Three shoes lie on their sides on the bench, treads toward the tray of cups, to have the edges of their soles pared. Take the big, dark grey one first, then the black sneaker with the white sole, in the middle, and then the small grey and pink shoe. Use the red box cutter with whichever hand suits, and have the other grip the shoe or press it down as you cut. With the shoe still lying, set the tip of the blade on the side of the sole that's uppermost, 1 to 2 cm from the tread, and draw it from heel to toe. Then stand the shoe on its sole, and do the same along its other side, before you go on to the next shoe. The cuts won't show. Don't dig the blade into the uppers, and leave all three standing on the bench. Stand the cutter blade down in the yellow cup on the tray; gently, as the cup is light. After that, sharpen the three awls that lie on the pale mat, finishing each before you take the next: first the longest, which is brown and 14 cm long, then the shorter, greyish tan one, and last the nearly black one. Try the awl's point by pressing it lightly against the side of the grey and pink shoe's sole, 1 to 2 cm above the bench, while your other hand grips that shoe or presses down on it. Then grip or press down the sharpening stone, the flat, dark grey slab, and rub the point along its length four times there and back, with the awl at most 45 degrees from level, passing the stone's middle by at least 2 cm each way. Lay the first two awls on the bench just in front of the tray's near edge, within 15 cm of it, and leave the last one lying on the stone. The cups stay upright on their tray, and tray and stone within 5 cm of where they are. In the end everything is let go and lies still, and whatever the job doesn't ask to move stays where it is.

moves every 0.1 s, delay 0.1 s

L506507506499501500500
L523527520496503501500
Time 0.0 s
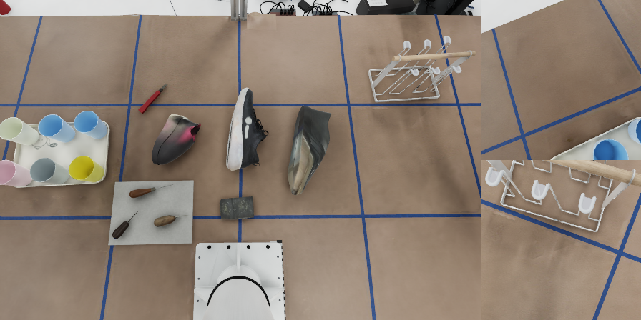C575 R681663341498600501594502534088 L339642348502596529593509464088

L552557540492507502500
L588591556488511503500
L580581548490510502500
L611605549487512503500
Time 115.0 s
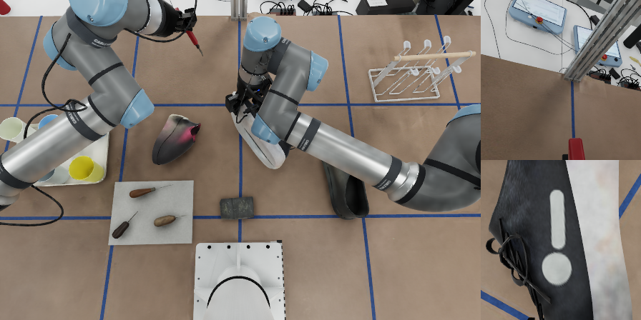C575 R508696348491599494417489445072 L470646382529578555594465501011

R497499491501467499490
R497499491503467498490
R497499492505467497490
R497498492507467497490
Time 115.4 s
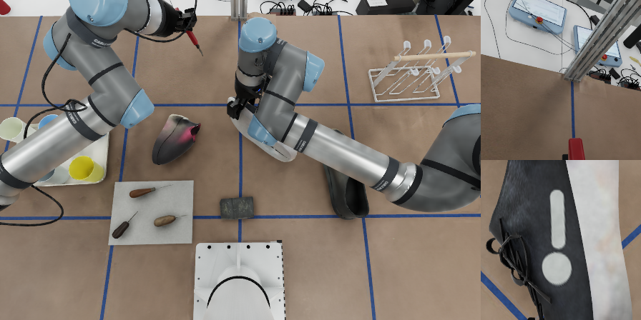C575 R508696346494599492436490424072 L470646382529578555594465501011

R497498493508467496490
R497498493510468496490
R497499493511468496490
R497499493512469497490
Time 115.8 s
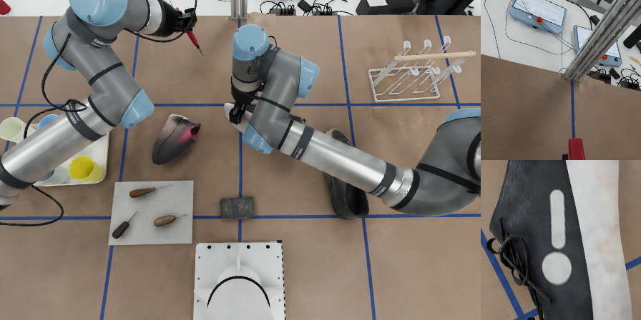C575 R507696344498600498459497409072 L470646382529578555594465501011

R499501493513469497490
R499501494514470498490
R498501494515470499490
R498501494516470500490
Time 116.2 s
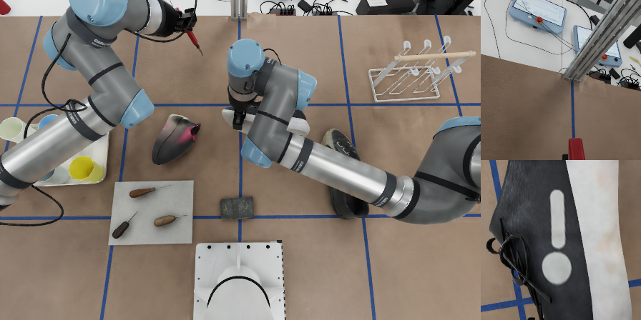C575 R506696342499600508484508402072 L470646382529578555594465501011

R498500494516471501490
R498500494516471502490
R498500494517471503490
R498500494517471505490
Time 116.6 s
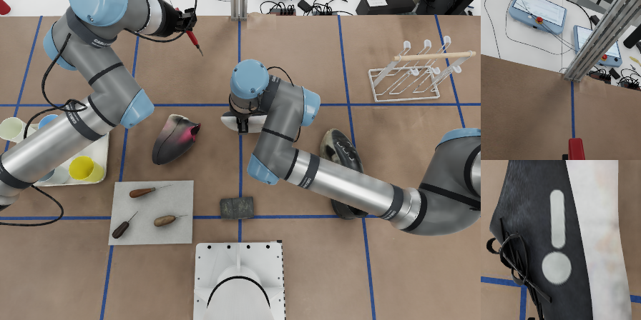C575 R505696340494597522511522403072 L470646382529578555594465501011

R498500494517471506490
R497500494517471507490
R497500493516472508490
R497500493516472509490
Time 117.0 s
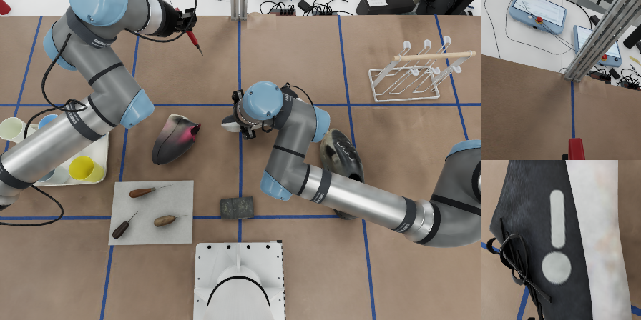C575 R505696339484594531530535411072 L470646382529578555594465501011

R497500493516472509490
R497500493515472510490
R497500493514472511490
R497500492513471512490
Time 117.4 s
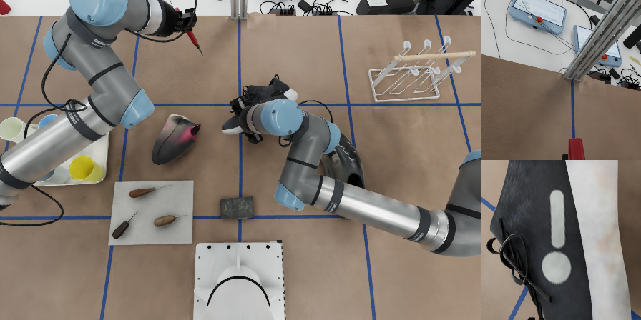C575 R503696337467586538548550428072 L470646382529578555594465501011

R498501492513471513490
R498502491511471513490
R499501492510472513490
R500500495508478510490
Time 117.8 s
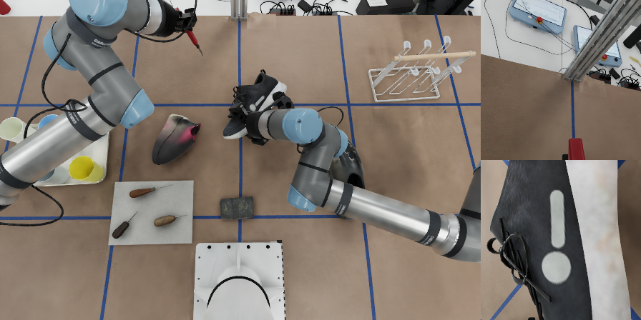C575 R502697335449578536557562447072 L470646382529578555594465501011

R500501495507480509490
R500501495505481508490
R500501495505481508490
R501501497503486506490
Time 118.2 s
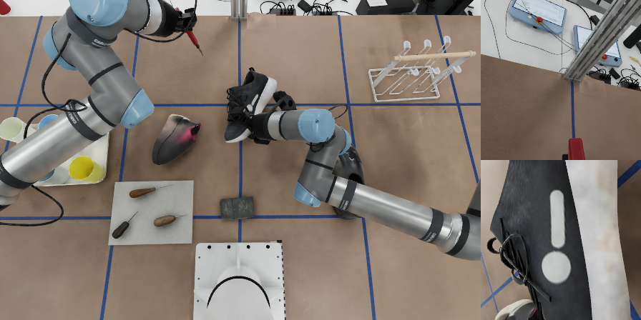C575 R501697333438573530560568459072 L470646382529578555594465501011

R501501497503486505490
R500500498502487505490
R500500498502487505490
R500500498502488505490
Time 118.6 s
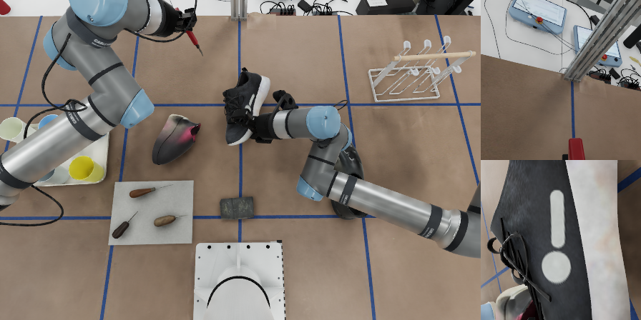C575 R501698332432569524562572468072 L470646382529578555594465501011

R500499498502488504490
R500499498501489504490
R500499498501489503490
R499500498501489503490
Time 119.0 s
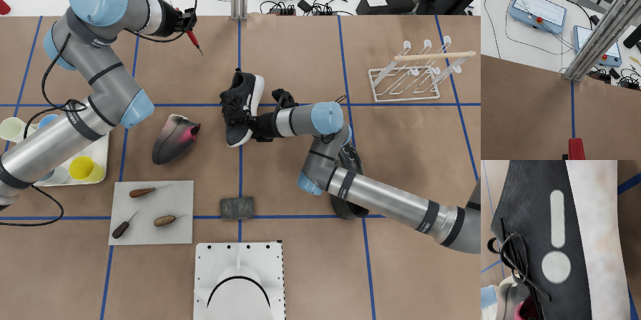C575 R501698331427566517562575476072 L470646382529578555594465501011

R499500498501489502490
R499500498501489502490
R500500499500492502490
R500500499500492502490
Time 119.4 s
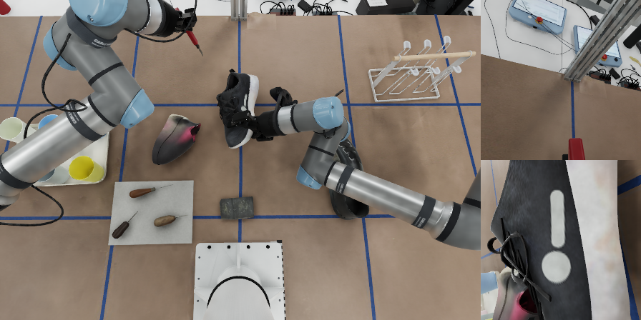C575 R500698330424565510562576482072 L470646382529578555594465501011

R500500498500492501490
R500500499500492501490
R501500499500494501490
R501499500500496500490
